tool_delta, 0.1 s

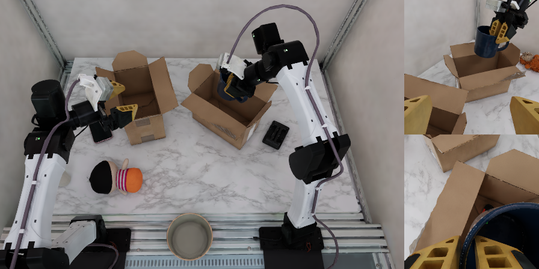R 97 684 547, -58 79 20, 23 -8 97, 10. L -178 610 448, 81 17 56, 56 0 -83, 66. Camera 973, 2 87 49, 100 -3 0

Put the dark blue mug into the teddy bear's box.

R516508488502513486490 L500500500
